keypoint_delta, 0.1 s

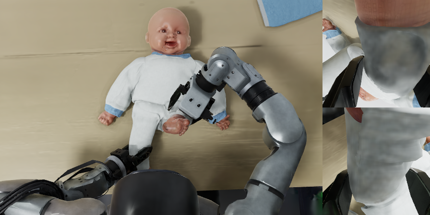R 42 738 74, -47 68 -56, -81 -8 58, 55. L -60 825 -8, 58 66 48, -78 61 12, 49. Camera 861, -1 99 12, 100 1 0

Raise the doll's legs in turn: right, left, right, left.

R500499505464492521530498474 L500500501531475496466527506
